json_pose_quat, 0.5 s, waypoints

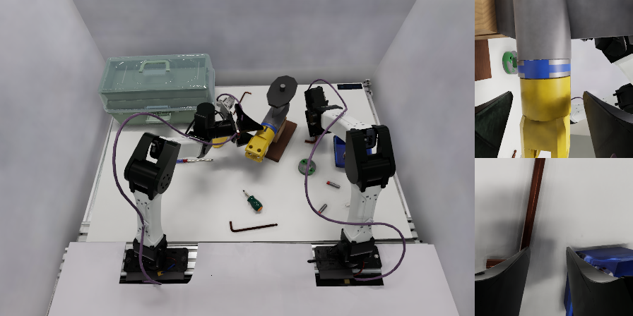R 466 -292 47, 52 -33 -79, -3 -93 37, 40. L 389 -30 157, 26 -96 -14, -12 -17 98, 81. Camera -167 25 946, 50 2 -87, -1 -100 -2
{"right": {"position": [0.466, -0.292, 0.047], "rotation": [0.184, 0.946, 0.035, 0.266], "gripper": 0.040}, "left": {"position": [0.389, -0.030, 0.157], "rotation": [0.642, 0.753, 0.038, 0.140], "gripper": 0.081}}

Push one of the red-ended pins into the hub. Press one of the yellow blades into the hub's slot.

{"right": {"position": [0.429, -0.278, 0.073], "rotation": [0.175, 0.925, 0.209, 0.264]}, "left": {"position": [0.387, 0.019, 0.160], "rotation": [0.623, 0.772, 0.019, 0.122]}}
